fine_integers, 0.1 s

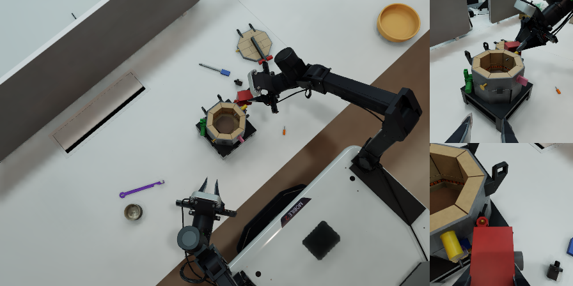R 425 -142 142, 44 64 -63, 83 -56 2, 33. L 294 156 225, 57 -79 -21, -81 -58 -1, 27. Camera 204 200 1200, 17 -13 -98, -69 -73 -2
42484,-14198,14190,-22303,-11983,-10751,3271,29384,15571,22462,18431,-9595,15038,2734

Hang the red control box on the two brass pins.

42511,-14329,13352,-22451,-11980,-10425,2202,29383,15572,22455,18428,-9593,15012,2820
